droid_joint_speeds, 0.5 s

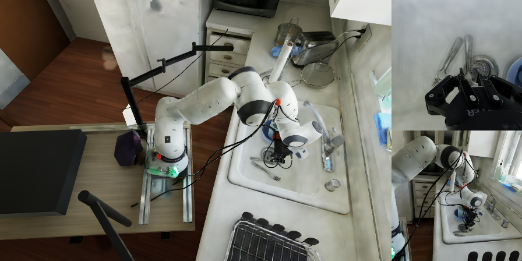R joints 1 48 2 -102 0 133 16, 556 36 -123, -30 1 -95, 21 98 -5, 31. Camera 87 -469 981, 2 54 -84, 100 -4 0

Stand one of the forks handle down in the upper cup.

[-0.01, 0.00, 0.01, 0.00, -0.01, -0.01, 0.01, 0.65]
